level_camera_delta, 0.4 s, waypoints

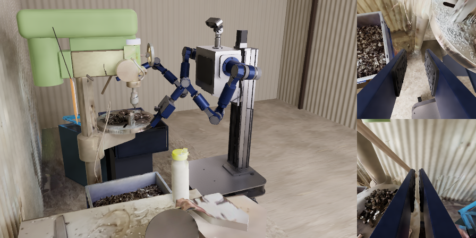R -409 474 2100, -84 31 -45, -47 0 88, 4. L -150 657 1723, -62 78 -6, -16 -5 99, 24. Base. Camera 702, 0 34 94, 100 0 0

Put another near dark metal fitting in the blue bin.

R500500500500500500499 L463491638493491502499 B500500500
